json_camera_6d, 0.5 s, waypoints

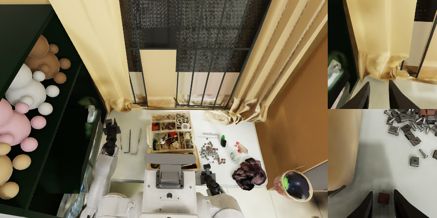R 284 444 1386, -9 -20 98, 99 -14 6, 26. L -329 72 1276, -12 -72 68, 99 -12 5, 23. Camera 1424, -2 -56 -83
{"right": {"position": [0.284, 0.444, 1.386], "rotation": [-0.123, -0.970, -0.209, 0.988, -0.139, 0.062], "gripper": 0.026}, "left": {"position": [-0.329, 0.072, 1.276], "rotation": [-0.044, -0.682, -0.730, 0.992, -0.116, 0.048], "gripper": 0.023}}

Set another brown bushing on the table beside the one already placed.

{"right": {"position": [0.294, 0.424, 1.365], "rotation": [-0.045, -0.975, -0.216, 0.999, -0.044, -0.006], "gripper": 0.027}, "left": {"position": [-0.329, 0.072, 1.276], "rotation": [-0.044, -0.682, -0.730, 0.992, -0.114, 0.047], "gripper": 0.024}}
